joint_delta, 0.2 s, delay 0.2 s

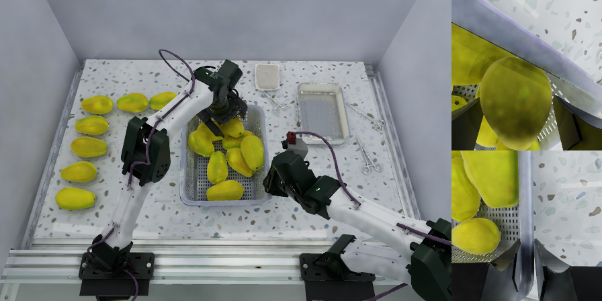R joints 44 63 33 -19 15 44, 221 -119 96, 65 26 -71, 2 -94 -33, 14. L joints -34 137 127 -65 -3 -74, 423 -9 89, 27 -12 -95, 62 -74 27, 79. Camera -159 7 962, 49 0 -87, 1 -100 0

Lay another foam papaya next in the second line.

R500500500500500500486 L500500497503500496496
